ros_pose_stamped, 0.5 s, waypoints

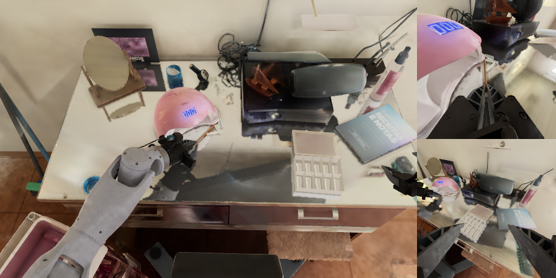R 355 -394 229, 74 30 -59, 39 -92 2, 82. L 531 100 8, 65 -54 -53, -64 -77 0, 3. Camera 13 5 860, 53 5 -84, 3 -100 -4
right_pose: {position: {x: 0.3552, y: -0.3944, z: 0.2287}, orientation: {x: -0.873, y: -0.184, z: -0.443, w: 0.081}}
right_gripper: {position: 0.0822}
left_pose: {position: {x: 0.5307, y: 0.0999, z: 0.0079}, orientation: {x: 0.822, y: -0.298, z: 0.458, w: 0.164}}
left_gripper: {position: 0.0026}

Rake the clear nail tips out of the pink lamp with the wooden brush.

left_pose: {position: {x: 0.5091, y: 0.0617, z: 0.0054}, orientation: {x: 0.793, y: -0.369, z: 0.439, w: 0.204}}
left_gripper: {position: 0.0000}
